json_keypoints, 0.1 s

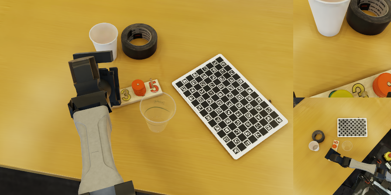R 551 140 53, 74 -5 -68, 5 -99 12, 33. Camera 142 6 755, 50 4 -86, 6 -100 -1
{"arm": {"points": [462.8, 145.4, 133.8, 549.8, 165.9, 49.5, 552.4, 113.4, 56.0]}}

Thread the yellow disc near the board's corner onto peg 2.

{"arm": {"points": [464.1, 145.4, 127.6, 550.7, 149.5, 44.1, 551.8, 129.7, 46.6]}}
